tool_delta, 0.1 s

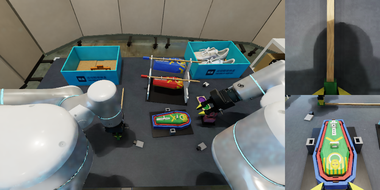R 313 619 371, -69 72 -6, -9 1 100, 29. L -133 715 266, 0 100 -1, 100 0 1, 14. Camera 736, 0 79 61, 100 0 0

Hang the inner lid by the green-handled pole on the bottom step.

R500500500500500500501 L502492443500501509486
